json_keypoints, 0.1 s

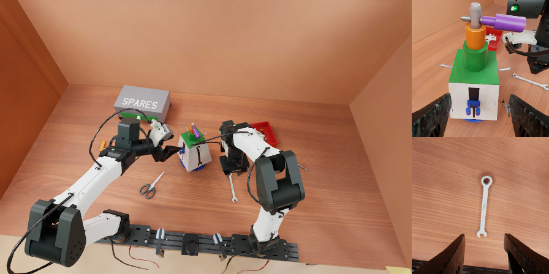R 253 -143 87, -15 -5 -99, 26 -96 1, 41. L 300 90 211, 50 -74 -45, -82 -57 3, 60. Camera -132 -47 920, 55 3 -83, 9 -100 2
{"right": {"points": [271.3, -136.9, 206.0, 245.2, -113.4, 87.2, 261.3, -172.5, 87.8]}, "left": {"points": [240.1, 178.9, 264.7, 267.4, 67.1, 212.2, 332.9, 112.6, 210.0]}}

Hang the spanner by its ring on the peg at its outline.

{"right": {"points": [275.2, -141.6, 167.4, 240.5, -119.1, 50.6, 254.3, -179.6, 51.3]}, "left": {"points": [241.0, 180.2, 273.0, 271.0, 68.5, 221.9, 336.0, 114.6, 221.3]}}
